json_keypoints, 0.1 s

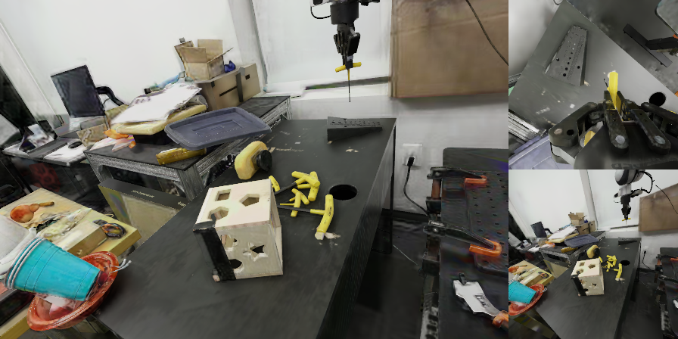R 443 -332 270, -1 -1 -100, -58 81 0, 13. Camera 236 539 440, 53 -71 -47, -85 -48 -22
{"arm": {"points": [444.8, -330.4, 389.8, 452.7, -345.3, 269.9, 433.6, -318.8, 269.8]}}

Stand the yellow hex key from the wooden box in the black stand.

{"arm": {"points": [454.3, -374.7, 375.5, 459.5, -382.5, 255.5, 447.1, -366.5, 255.6]}}
